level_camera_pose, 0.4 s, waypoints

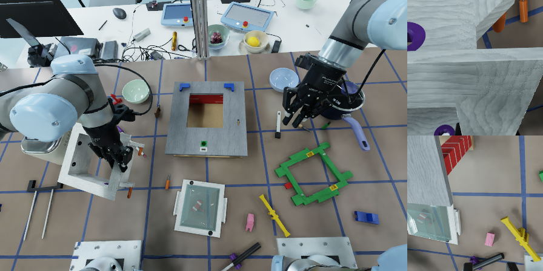R 225 496 263, -34 83 -45, 94 30 -15, 28. L -294 557 155, -4 89 -45, 96 -10 -28, 33. Camera 795, -5 91 41, 100 6 0
R556624316466583455594530485028 L427639289496589455596490472033

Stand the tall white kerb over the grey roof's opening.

R558611306420528447560552439029 L458615308504600500575496434000
